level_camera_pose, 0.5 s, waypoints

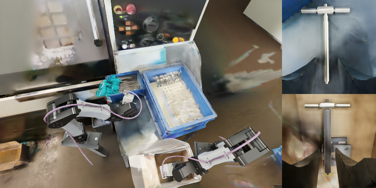R 218 994 22, -43 90 -9, -17 1 98, 26. L -77 925 365, 21 76 61, 95 -1 -32, 37. Camera 1043, 1 88 48, 100 -2 0
R554748256457590491483501598026 L481731341521576561595499468037

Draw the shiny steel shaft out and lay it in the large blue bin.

R554748256457590492483501598027 L481731341521576561595499468000
